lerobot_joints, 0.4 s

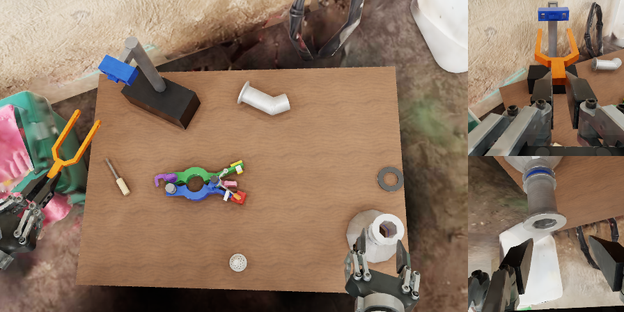R joints -136 28 23 130 -126 -23 -46, 204 -345 257, 74 -16 -66, 29 95 9, 55. L joints 17 -20 105 -122 -22 -39 -63, 287 158 328, 87 -43 -26, -44 -90 0, 12. Camera 147 -199 967, 26 11 -96, 3 -99 -11
{"right_j1.pos": -136.0, "right_j2.pos": 28.1, "right_j3.pos": 22.8, "right_j4.pos": 130.4, "right_j5.pos": -125.9, "right_j6.pos": -23.4, "right_j7.pos": -45.5, "right_grip.pos": 54, "left_j1.pos": 16.6, "left_j2.pos": -19.8, "left_j3.pos": 104.6, "left_j4.pos": -121.9, "left_j5.pos": -21.6, "left_j6.pos": -38.5, "left_j7.pos": -63.4, "left_grip.pos": 12}

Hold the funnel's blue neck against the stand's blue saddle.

{"right_j1.pos": -131.9, "right_j2.pos": 33.7, "right_j3.pos": 19.4, "right_j4.pos": 125.8, "right_j5.pos": -133.7, "right_j6.pos": -21.1, "right_j7.pos": -45.3, "right_grip.pos": 53, "left_j1.pos": 19.3, "left_j2.pos": -18.9, "left_j3.pos": 101.5, "left_j4.pos": -121.9, "left_j5.pos": -21.8, "left_j6.pos": -38.0, "left_j7.pos": -61.9, "left_grip.pos": 0}
